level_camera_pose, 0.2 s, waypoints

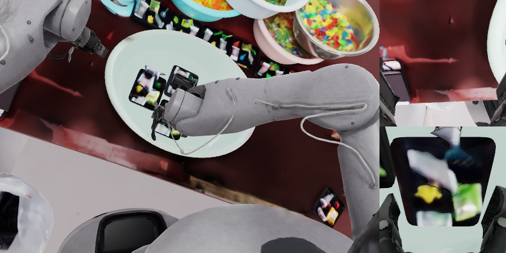R 224 839 265, 7 98 20, 95 0 -30, 103. L -47 677 392, 11 94 33, 95 0 -32, 120. Camera 858, 31 91 28, 95 -33 0
R556710316507598520595500470103 L488669348511594533595500468120

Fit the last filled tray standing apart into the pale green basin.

R556706316506598520595500470106
